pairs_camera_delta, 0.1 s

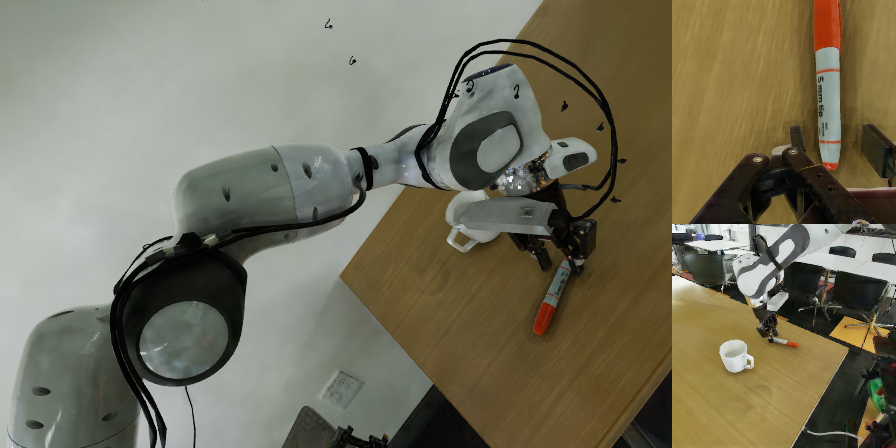R 372 70 627, 49 80 34, -49 -6 87, 48. Camera 605, -73 -53 -44

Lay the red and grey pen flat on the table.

position x=-22 y=-17 z=-13 rotation rx=+0.0 ry=+0.0 rz=+0.0 grip=+8
